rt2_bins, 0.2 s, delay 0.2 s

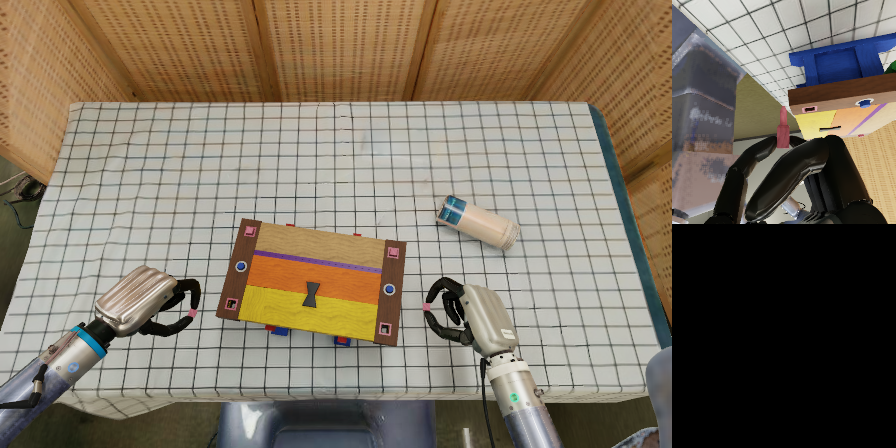R 323 -176 189, 19 93 -32, 98 -16 11, 11, tips -19 102 103, -40 115 132, -40 85 90, -52 87 72, -66 87 59. L 309 210 193, -21 -73 -65, 94 -33 7, 11, tips 13 98 104, 38 111 133, 33 85 81, 45 87 64, 61 89 53. Camera 204 -32 850, 37 1 -93, 1 -100 -1

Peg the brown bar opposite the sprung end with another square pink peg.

0 120 145 131 143 131 125 255 128 128 128 128 128 128 128 128 128 128 128 128 128 128 128 131 120 128 117 136 133 255 128 128 128 128 128 128 128 128 128 128 128 128 128 128 128
